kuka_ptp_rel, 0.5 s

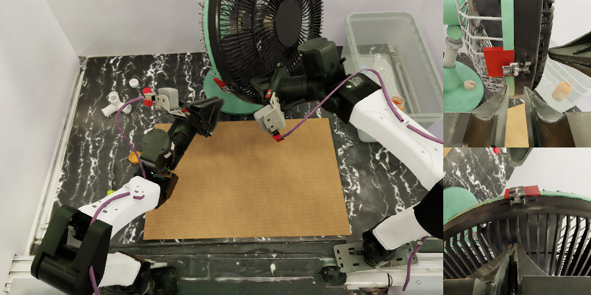R joints 27 84 79 -28 -35 -106, 363 -43 300, 36 82 -45, 24 38 89, 0. L joints -31 78 35 57 7 -29, 345 54 273, 76 -60 24, -63 -64 44, 14. Camera -171 63 942, 50 -1 -86, -11 -99 -5

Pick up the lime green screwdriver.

L: PTP_REL {A1 5.64, A2 -12.72, A3 -2.48, A4 -21.22, A5 2.31, A6 1.23}
L: GRIP(44.4)
